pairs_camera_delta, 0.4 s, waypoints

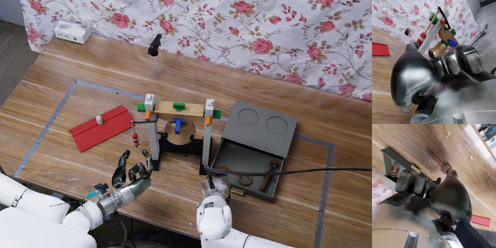R 68 250 1346, -12 57 81, -34 75 -57, 30, tips 1 -151 239, 2 -190 240, 9 -149 145, 31 -152 138, 49 -153 126. L -154 89 1279, -4 -91 41, 100 -3 2, 37, tips -35 148 227, -33 195 225, -17 159 128, 3 162 122, 21 171 111. Camera 1311, 0 -56 -83

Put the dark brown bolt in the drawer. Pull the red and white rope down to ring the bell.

R: position x=+0 y=+22 z=+34 rotation rx=+1.6 ry=+2.9 rz=-0.9 grip=+16 thumb thumb_x=-2 thumb_y=+6 thumb_z=+2 index index_x=-3 index_y=-10 index_z=+2 middle middle_x=+0 middle_y=+0 middle_z=+0 | L: position x=-4 y=-42 z=+20 rotation rx=-0.4 ry=+0.3 rz=+0.4 grip=+3 thumb thumb_x=+0 thumb_y=+1 thumb_z=+0 little little_x=+0 little_y=+0 little_z=+0
